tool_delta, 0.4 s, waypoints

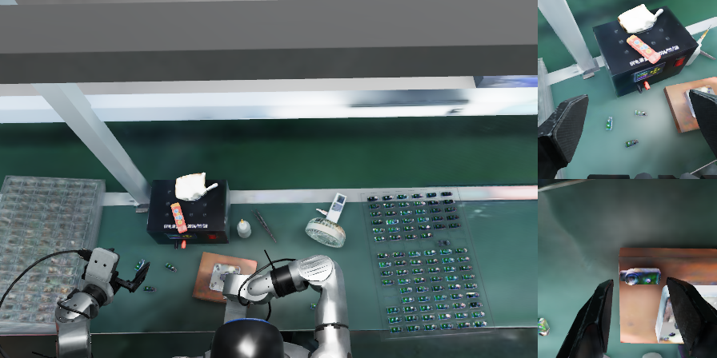R -79 1081 139, 0 100 -1, -99 1 16, 43. L -317 882 195, 29 58 76, 93 1 -37, 82. Camera 1119, -1 92 40, 100 1 0

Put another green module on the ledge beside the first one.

R493486475500500521499
